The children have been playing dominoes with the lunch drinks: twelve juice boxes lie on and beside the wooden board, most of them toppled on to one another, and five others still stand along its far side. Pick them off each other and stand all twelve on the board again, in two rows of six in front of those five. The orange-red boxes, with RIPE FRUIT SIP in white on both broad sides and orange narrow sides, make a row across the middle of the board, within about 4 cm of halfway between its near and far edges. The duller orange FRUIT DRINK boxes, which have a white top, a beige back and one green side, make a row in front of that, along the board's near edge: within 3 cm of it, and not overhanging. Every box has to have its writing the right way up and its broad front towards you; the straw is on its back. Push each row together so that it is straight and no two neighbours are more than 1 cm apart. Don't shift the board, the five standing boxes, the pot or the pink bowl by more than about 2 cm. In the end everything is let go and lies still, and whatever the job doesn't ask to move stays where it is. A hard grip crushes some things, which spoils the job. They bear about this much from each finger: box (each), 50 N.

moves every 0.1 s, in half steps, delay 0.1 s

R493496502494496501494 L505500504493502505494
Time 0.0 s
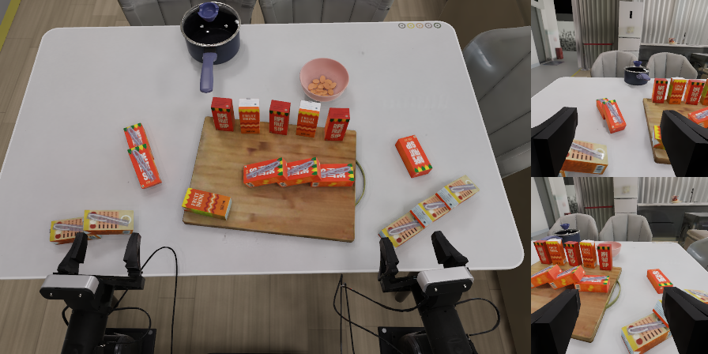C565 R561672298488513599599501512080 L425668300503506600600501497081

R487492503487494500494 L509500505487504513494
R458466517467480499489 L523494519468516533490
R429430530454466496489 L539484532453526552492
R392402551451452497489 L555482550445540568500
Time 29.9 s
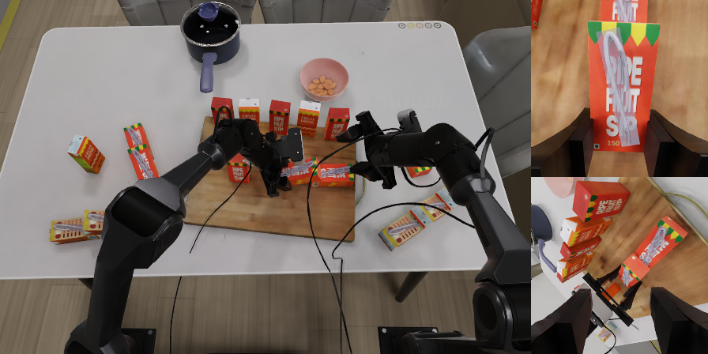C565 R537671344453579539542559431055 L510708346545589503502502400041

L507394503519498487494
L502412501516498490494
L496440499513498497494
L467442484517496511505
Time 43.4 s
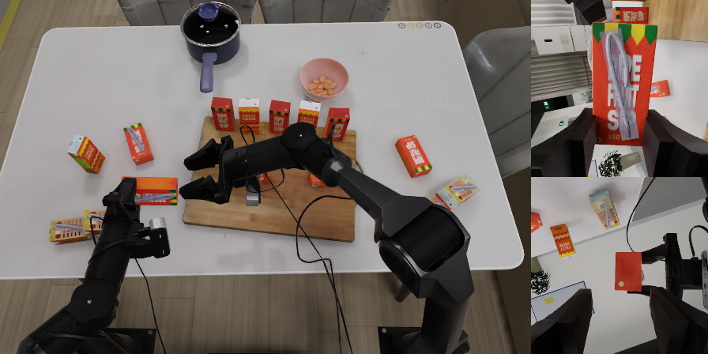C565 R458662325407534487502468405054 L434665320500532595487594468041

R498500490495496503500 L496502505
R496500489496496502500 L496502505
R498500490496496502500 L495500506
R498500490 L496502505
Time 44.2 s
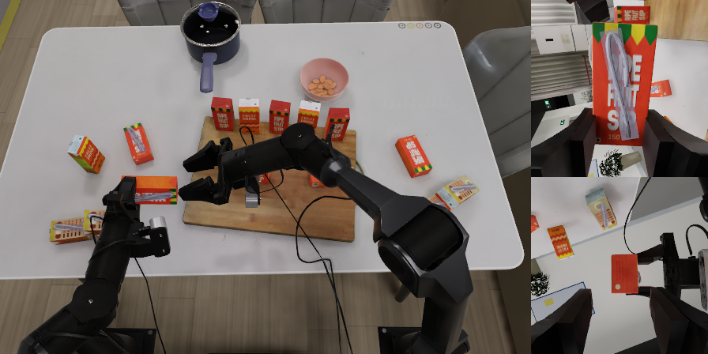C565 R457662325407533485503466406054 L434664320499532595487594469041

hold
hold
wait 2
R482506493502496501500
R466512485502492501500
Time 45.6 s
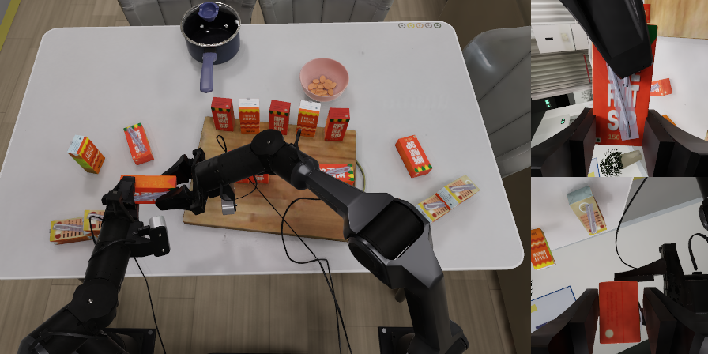C565 R445667320408532477512466407038 L434664320498531595487594469041

R500492500504500501489
R501492498504500501489
R501492498504498501489 L500500500500500500532
R501492496502498501489 L500500500500500500532
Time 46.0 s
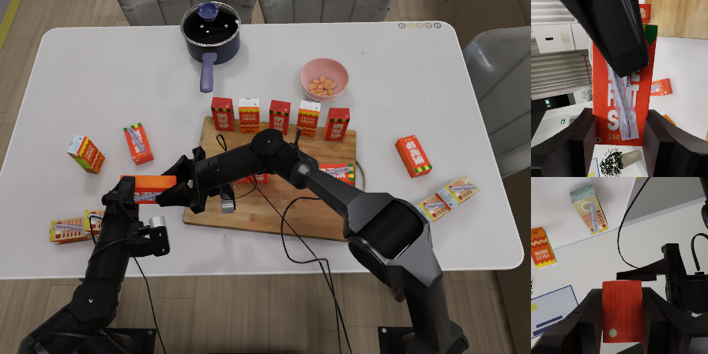C565 R445668321408532478512467406029 L434664320498531595487594469047

R504482498509496505494 L503502484503506497519
R509474502518496507494 L505502468507510495500
R526474509548488508494 L505500450510514482500
R543472517575480509505 L504498441511514470500
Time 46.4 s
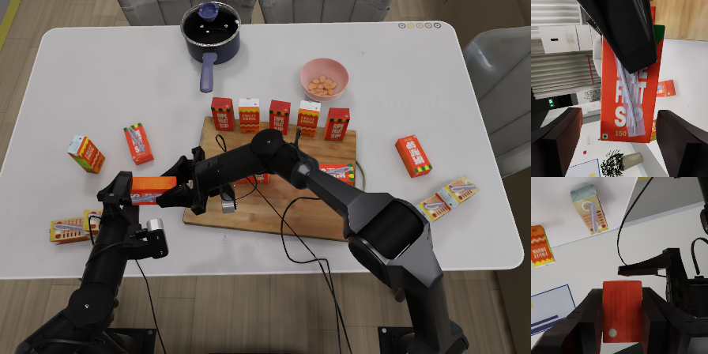C565 R445667320408532477514473405029 L434662318501528596489596473071

R556476523598472510500 L487498474494490457500
R566480530609470509500 L471502510476464447500
R568484534616468506500 L467502540463444434500
R569486536618466503500 L470506553458434425500
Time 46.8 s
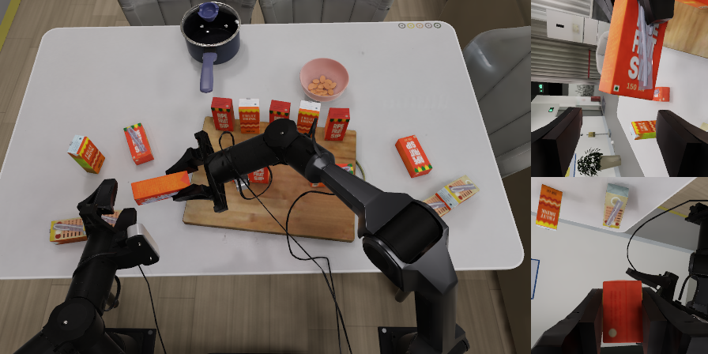C565 R453663323410539479532524408029 L430659315498529596517594471071

R572490538618464501500 L484520564456432418500
R572494541618462498500 L498530573457432416500
R576498546619462493500 L510542586460432416500
R579502549618462491500 L516550595464430417500
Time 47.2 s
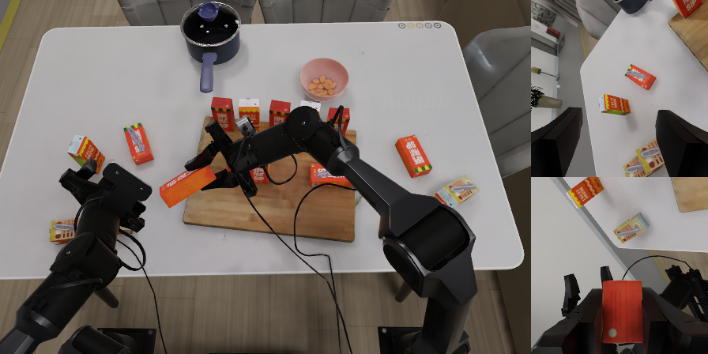C565 R464660326414549486549572451029 L424661326476558577567568470071

R582504554618460485500 L516564611470428416500
R586504559618460482500 L510572621473426419500
R590504563617460477500 L502586625477426424500
R595506567615458472500 L493594623480428430500
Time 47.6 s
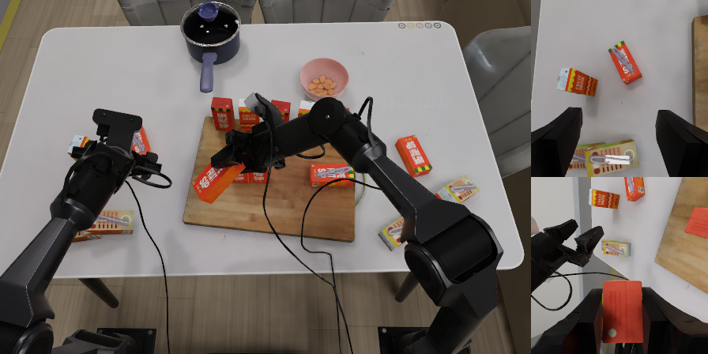C565 R476659330420560497558579518029 L423675343475585546596529498071

R600506571615458467500 L487592608485438442500
R603506576614458461500 L483584594491444451500
R611506580611456456500 L491548568499462466500
R615502583610456450500 L498516547507476475500
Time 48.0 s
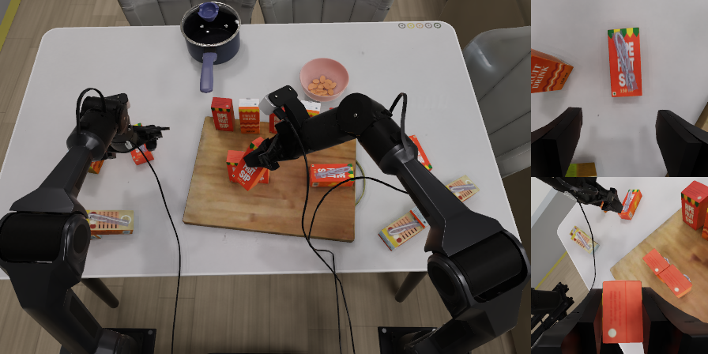C565 R492659334429569511552541574029 L419696358487597522595506532071

R613504579600458447500 L506484531514488486500
R609504575593460446500 L511468524519496490500
R570540562558470457500 L514462521519498492500
R537576553529478467500 L514462521519498492500
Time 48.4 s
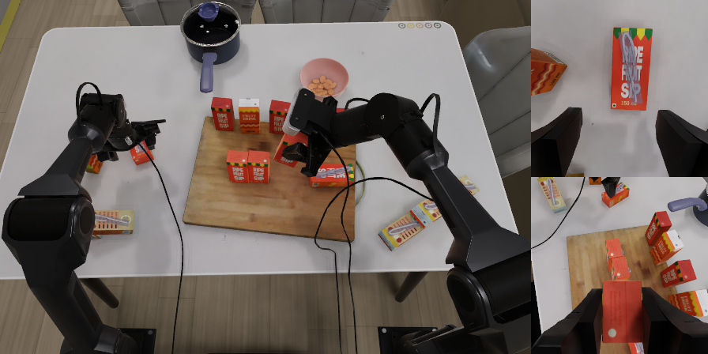C565 R508660340441576527528488595029 L417700360490598517592503539071

R502616542502488476500 L512462520519500492500
R481644536485492480500 L513462519519500492500
R474650533481496482500 L510464519519500495500
R473642530481496485500 L507474513514500499500
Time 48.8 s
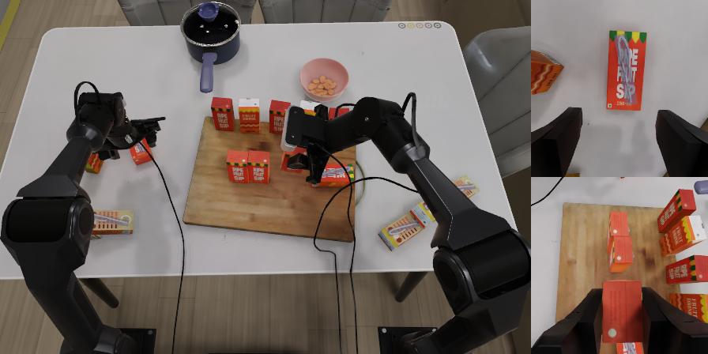C565 R509676341447584516514490599029 L418698362492598521592499540071

R483598530489500488500 L504486511510502500500
R492560529495504493500 L501494511507506503500
R500530526503506497500 L501496508505504504500
R504516527505506497500 L499498504
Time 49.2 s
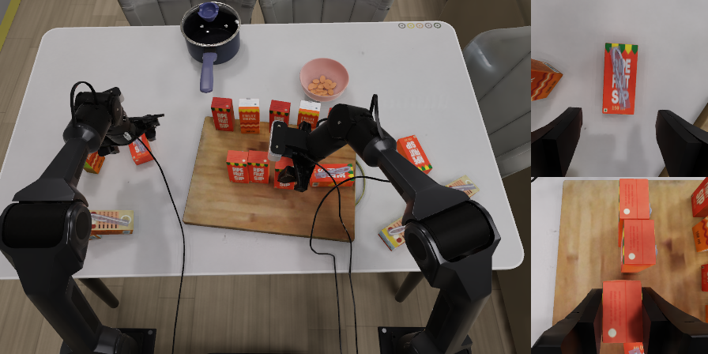C565 R505690341451587505510500599029 L419696364492596526592497539071

R505514525507506498500
R505514525507506498500
R505514525507506498500
R505514525507506498500
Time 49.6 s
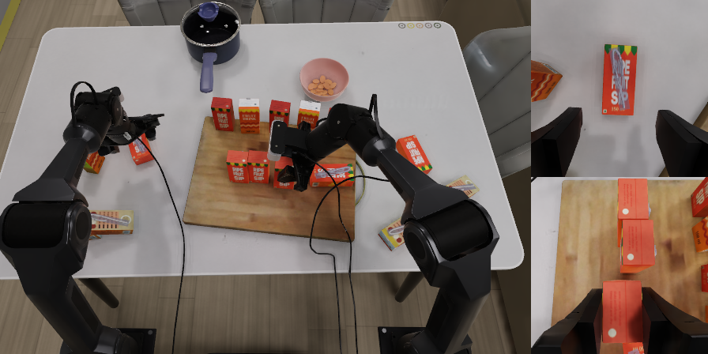C565 R505690341451587505510501599029 L419696364492596526592497539071

R505512519505506497500
R505506517505504497500
R504502511
R503500505
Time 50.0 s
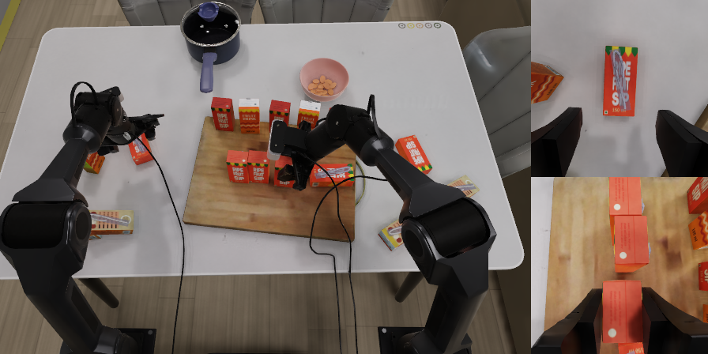C565 R505692343452587507512499599029 L418695364492596527592497539071

hold
hold
hold
hold
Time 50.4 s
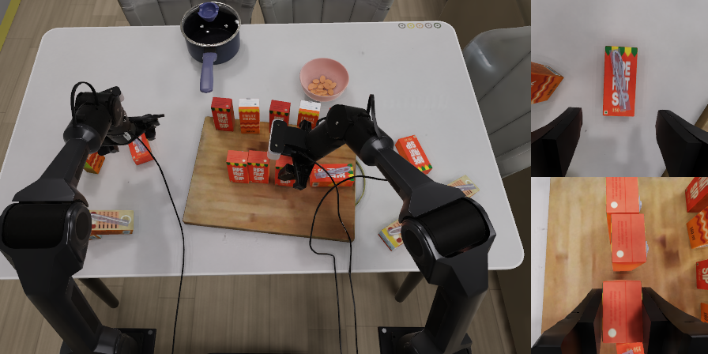C565 R506692343452588507512498599029 L418695364491596527592497539071

hold
R490502502 L500514503497500500500
R482504503502498501500 L499528504493500499500
R476512504499496502500 L499558507488500498500
R477520502 L497584510483500499500
R484518500497498500500 L496586512483500499500
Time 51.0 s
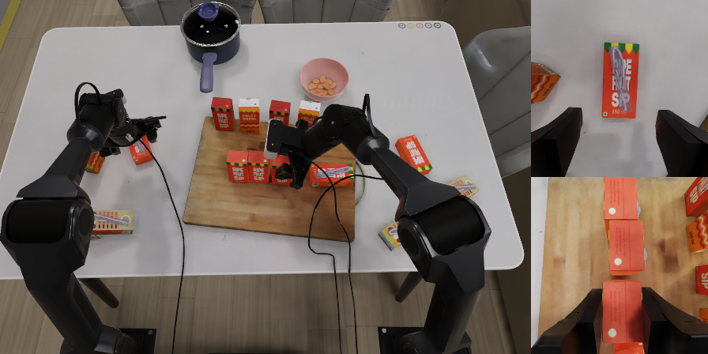C565 R503693344452588508512498599029 L419700364491597524592499538071

R490514500496500499500 L494576511486498499500
R493510497 L494550511490498500494
R495510496 L494532508493498499494
R498506493497498500526 L493516505496498499489
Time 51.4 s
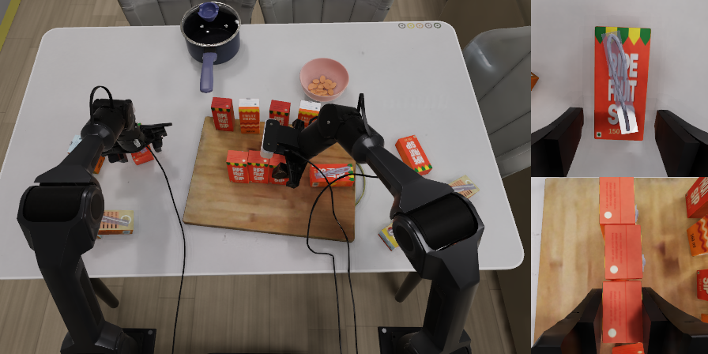C565 R502694345452588507512498599029 L418712365492598516592502538068

R501500493499498502526 L494508501498498499489
R509470495505502504514 L496504499498498499489
R521440496512504507500 L496504499498498499489
R513432493507510511500 L495506496496498499489
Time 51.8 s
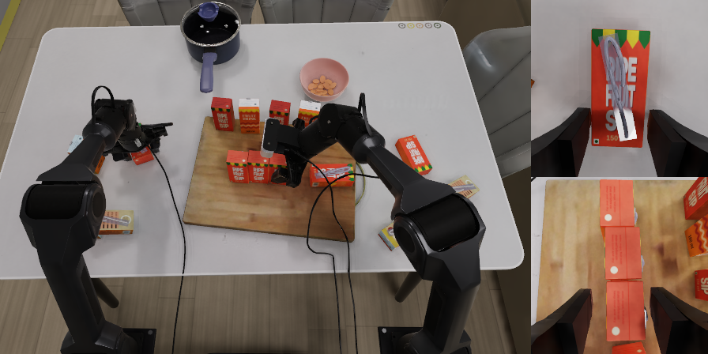C565 R502692345452587509512497599054 L418713366492598516593502538052

R505442494501518514500 L497504497496498499489
R475452480477538522500 L497500497498498499489
R450456467457554534500 L498494499500500500489
R432452460436570541500 L497466500507500501489
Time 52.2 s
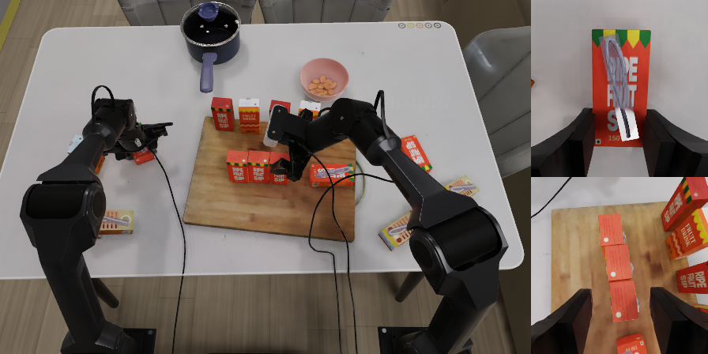C565 R501680345446583515526499596054 L418713366492598516593502538041

R423448453424576546500 L496440502513502503489
R422448450414576546500 L499412494520520516494
R425446449409574545500 L503394490526536529494
R428452449405568541500 L507380472526562550494
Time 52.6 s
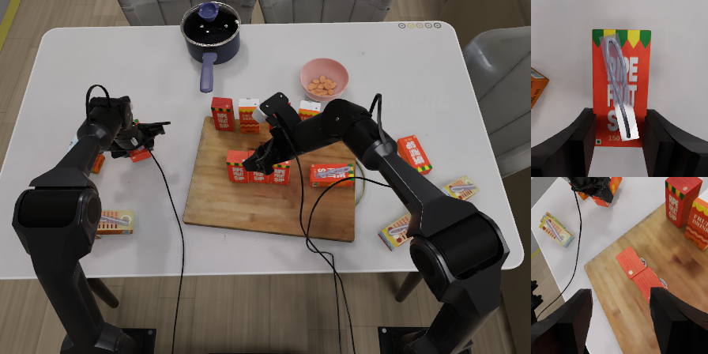C565 R489672339433574512559543568054 L418705364489597521594504534041

R431456449399566539500 L513372459527580565505
R432462450394562535500 L516368449526590575500
R432464450393558534500 L517370444527594578500
R437470451389552529500 L521378442528594580500
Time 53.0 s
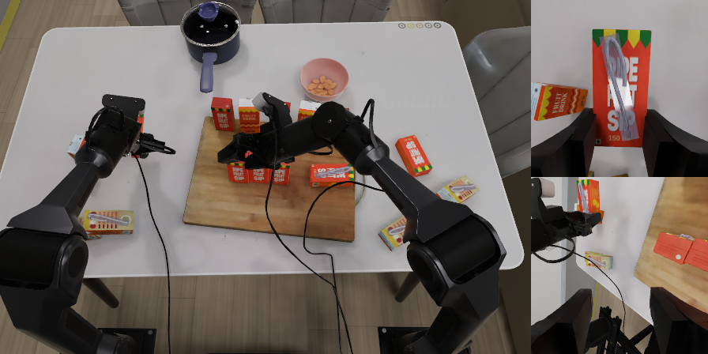C565 R478664334423563505564577508054 L420686355471587541594534494041

R437476451386548526500 L525386441527594581500
R440484454381544522500 L531400440528594582500
R441488455381542519500 L536410437527592584500
R443490456381538517500 L541426433529590585500
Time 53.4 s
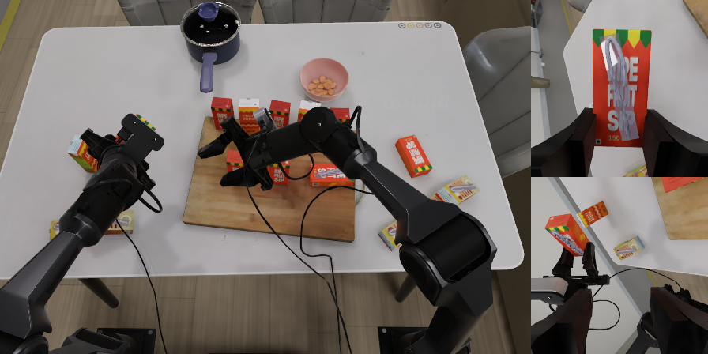C565 R469660330415553496545569444054 L423668342468565569557571459041

R446492456378536514500 L544438430530588586500
R447498457377532511500 L545458428532584588500
R450502460377530508500 L546470427532580588500
R459504464396522508500 L542486442529564575500
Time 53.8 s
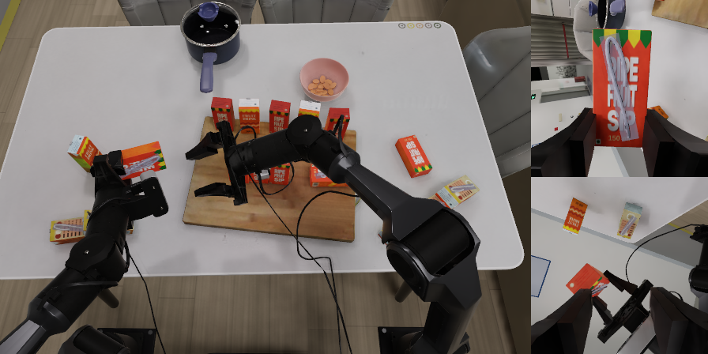C565 R460661326410542489521521405054 L430659328486540590498591459041

R468504466414514507500 L534496455524550563500
R482502478449508505500 L514500480514522540500
R493502487472502503500 L497500497508504522500
R499500489487498503500 L488498508504494511500
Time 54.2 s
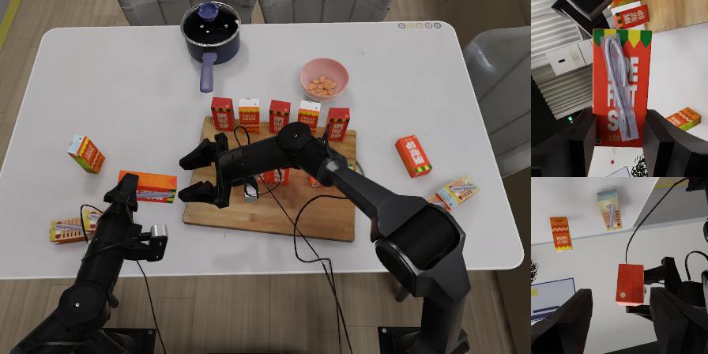C565 R456663325408536486508483402054 L435659319504528596463590476041

R499500489492496504500 L486496511502490510500
R499498486492496504500 L487496513502490507500
R499498486492496504500 L486496514502490507500
R499498486492496504500 L486498514501490506500
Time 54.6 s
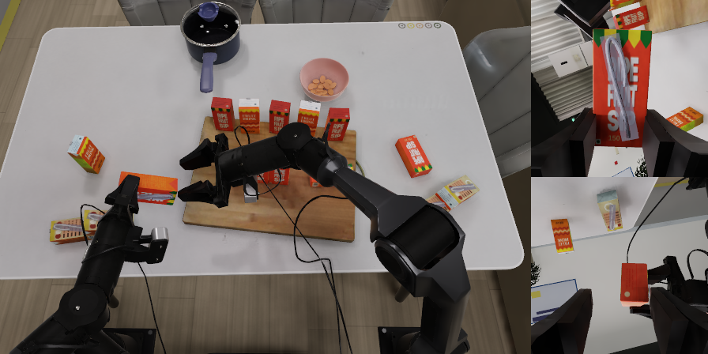C565 R456663325408536487507482402054 L435659319505527596462590477041

R500498484493494505500 L486498514501490506500
R499498486493494505500 L488496511501492506500
R499498486495494503500 L492496509502494504500
R500500490 L495494506
